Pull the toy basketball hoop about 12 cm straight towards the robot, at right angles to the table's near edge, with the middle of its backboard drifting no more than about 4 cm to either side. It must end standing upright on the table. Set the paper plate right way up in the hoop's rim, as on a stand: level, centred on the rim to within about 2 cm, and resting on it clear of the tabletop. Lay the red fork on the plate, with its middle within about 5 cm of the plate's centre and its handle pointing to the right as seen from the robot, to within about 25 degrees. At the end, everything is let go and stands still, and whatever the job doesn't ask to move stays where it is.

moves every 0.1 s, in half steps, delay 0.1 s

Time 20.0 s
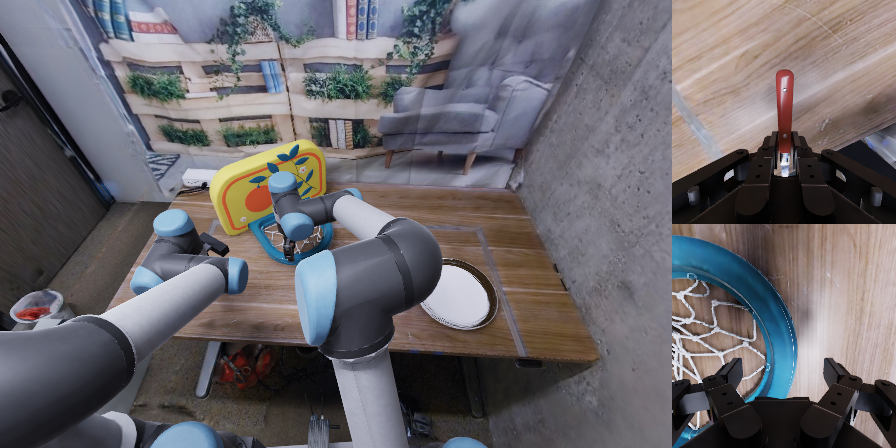C547 R463711412500600499497499400075 L409704368500600500586500448013

R488532504
R491524503
R494522501500502500494
R496520499500502500494
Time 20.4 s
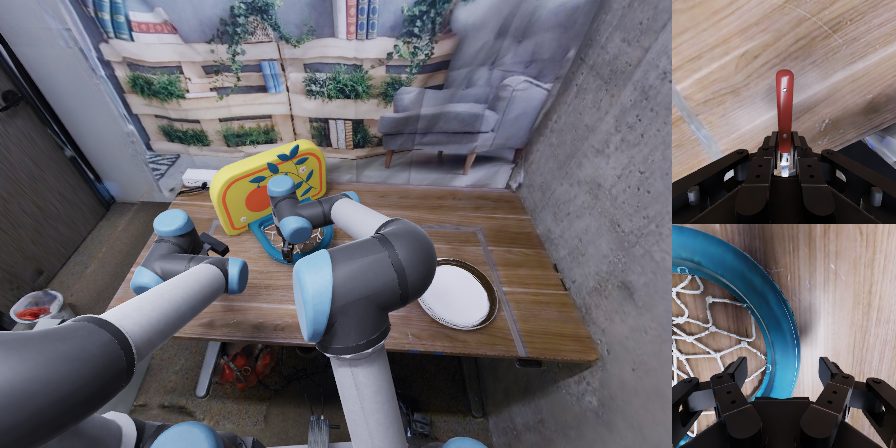C547 R462715412500600499495499400070 L409704368500600500586500448013

R497520501500502500494
R498520499
R498522499
R499520497
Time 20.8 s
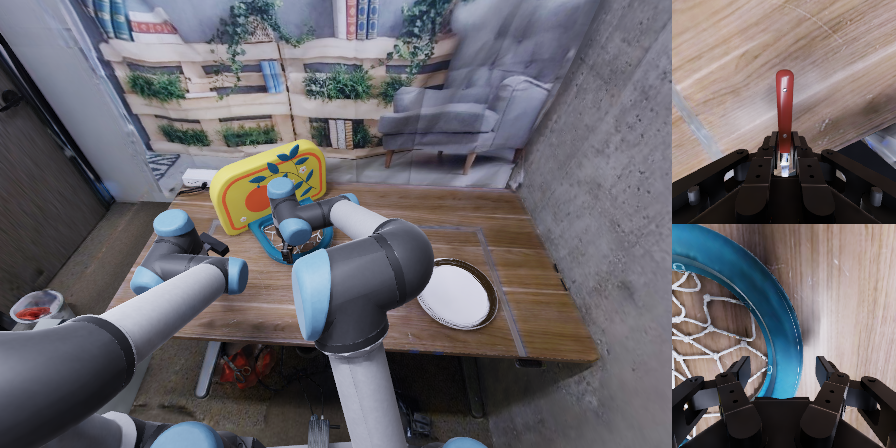C547 R462717413500600500494500400064 L409704368500600500586500448013

R501520496
R501518496
R501516496
R501516496
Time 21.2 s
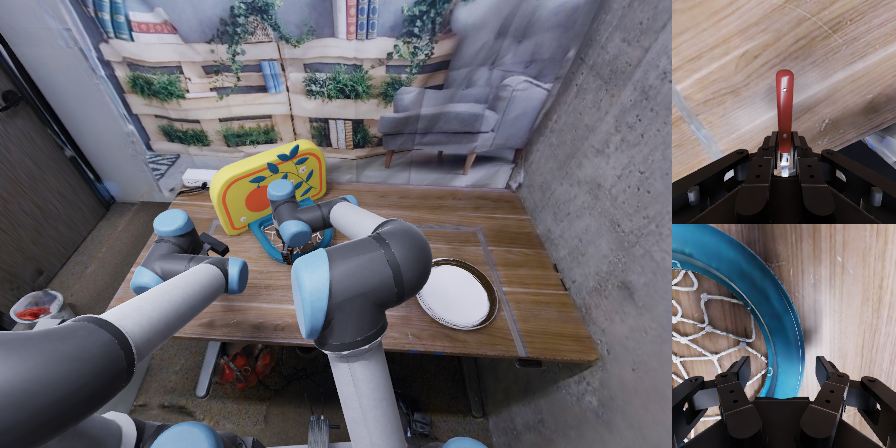C547 R461719413500600500494500400064 L409704368500600500586500448013

R502516494
R502514494
R502514494
R503514495
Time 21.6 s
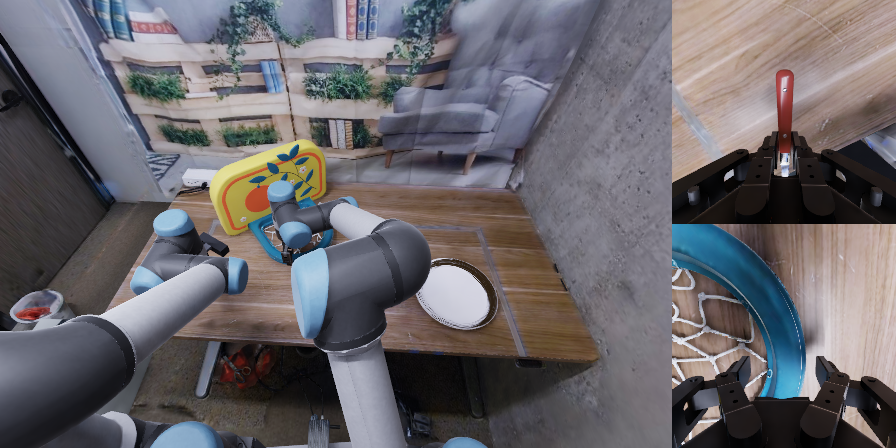C547 R461720413500600500494500400064 L409704368500600500586500448013

R503514495
R502514497
R502514497
R502514497
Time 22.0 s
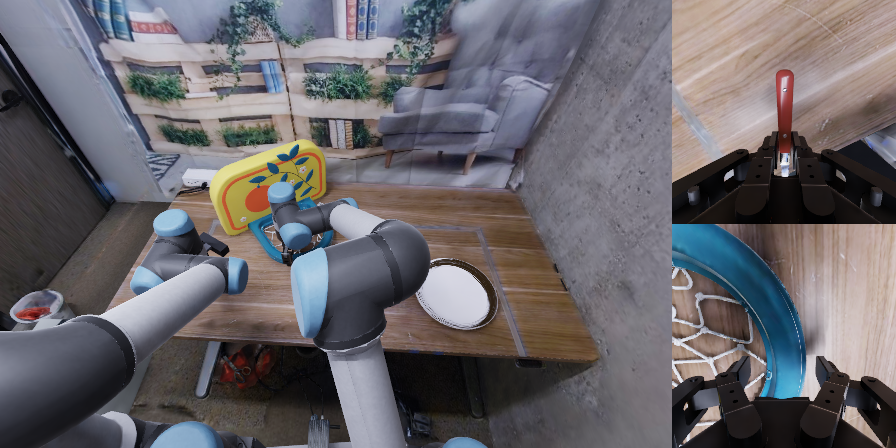C547 R461721413500600500494500400064 L409704368500600500586500448013

R503512495
R503512495
R502512494
R503512495
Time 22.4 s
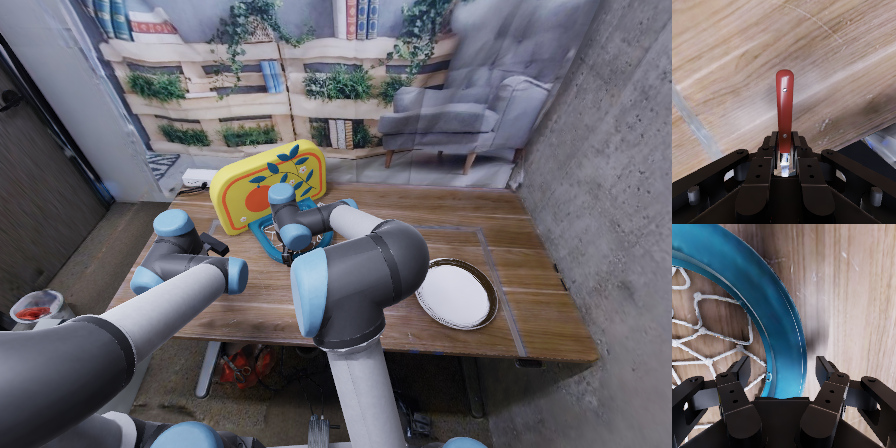C547 R461722413500600500494500400064 L409704368500600500586500448013

R503510495
R503508495
R502506497
R502506497
